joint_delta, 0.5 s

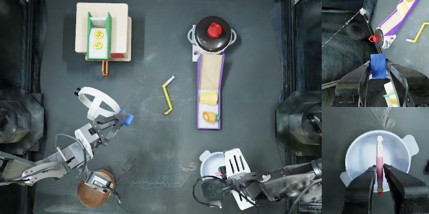R joints 30 -8 41 -7 42 21, -148 -186 81, -5 25 -97, 97 25 1, 9. L joints -25 -17 42 79 52 -19, 9 86 250, 49 -78 -38, -27 28 -92, 22. Camera -3 1 854, 6 -1 -100, 0 -100 1

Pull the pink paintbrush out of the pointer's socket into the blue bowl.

R500500501501500499491 L496507500503503497478
